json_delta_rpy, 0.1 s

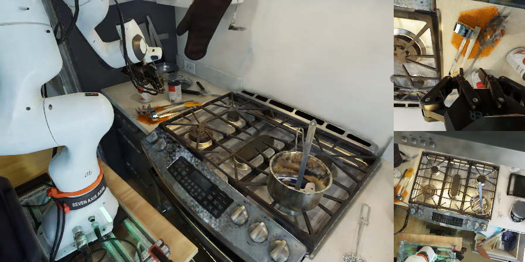R 525 322 158, 34 -1 -94, 1 100 -1, 41. Camera -75 -523 631, 58 57 -59, 69 -73 -2

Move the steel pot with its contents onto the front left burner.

{"arm": {"position": {"x": -0.1, "y": 0.1, "z": 0.5}}}
